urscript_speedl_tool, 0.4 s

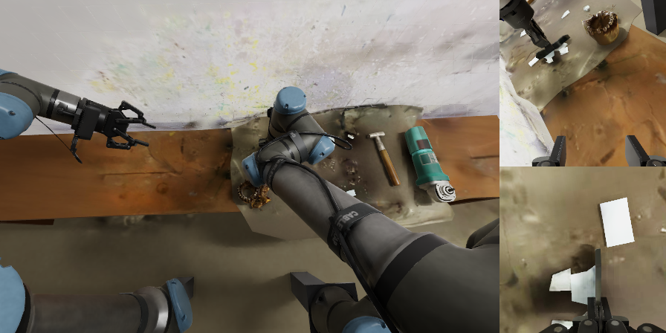R 101 713 306, 0 100 0, 100 0 -7, 5. L -308 555 293, 73 68 -3, -43 43 -79, 55. Camera 736, 1 95 33, 100 -1 0

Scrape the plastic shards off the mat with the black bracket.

speedl(in_tool([-0.001, -0.053, 0.000, 0.00, 0.00, 0.00]), a=5) # right
rq_move(255) # right
speedl(in_tool([0.000, 0.000, 0.000, 0.00, 0.00, 0.00]), a=5) # left
rq_move(91) # left
